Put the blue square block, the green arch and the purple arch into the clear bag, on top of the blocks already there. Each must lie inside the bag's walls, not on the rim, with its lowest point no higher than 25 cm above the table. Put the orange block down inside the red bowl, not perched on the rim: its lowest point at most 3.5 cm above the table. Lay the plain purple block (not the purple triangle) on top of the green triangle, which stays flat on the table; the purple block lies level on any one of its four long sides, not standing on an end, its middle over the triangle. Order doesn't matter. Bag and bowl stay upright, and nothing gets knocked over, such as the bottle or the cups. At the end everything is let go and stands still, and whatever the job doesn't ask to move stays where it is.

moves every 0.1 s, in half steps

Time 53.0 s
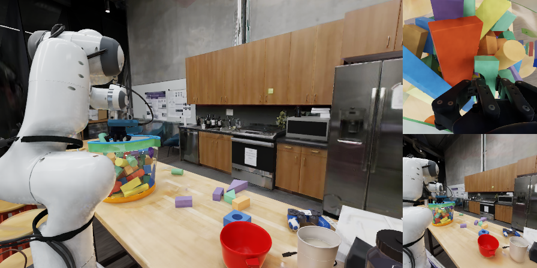C509 R390563499491599495415489448020e419466389

hold
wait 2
R503500499501500498514
R503498499501500498511
R503498499501500498511
R502498501501500498505
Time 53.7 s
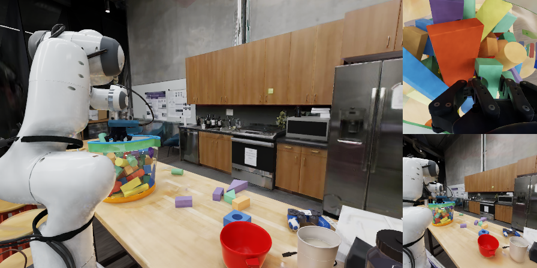C509 R390564498491599494415489448032e419465389

R499476504
R498458506
R510420501
R523386493
R554368469499510497540
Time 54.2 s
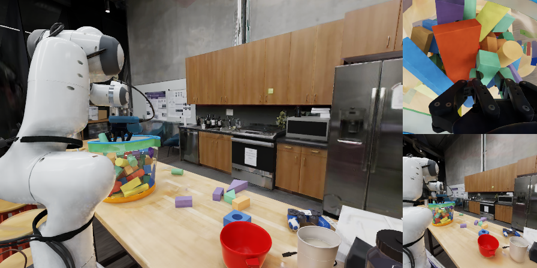C509 R392557499491599495415490449031e419464387

R577362448499522497540
R584384438501526498540
R581406435500526500540
R571428432498526499529
R548454441498520499516
